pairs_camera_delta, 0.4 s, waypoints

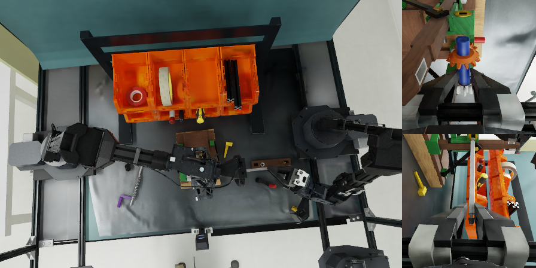R 233 120 896, -92 -39 10, 0 -24 -97, 7. L -11 130 868, -14 20 97, 11 98 -19, 14. Camera 1043, 0 -22 -98

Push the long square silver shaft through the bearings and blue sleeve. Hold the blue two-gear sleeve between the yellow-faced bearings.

R: position x=+0 y=+0 z=+0 rotation rx=+0.0 ry=+0.0 rz=-0.1 grip=-7 | L: position x=+0 y=+1 z=+4 rotation rx=+0.1 ry=-0.1 rz=+0.0 grip=-14
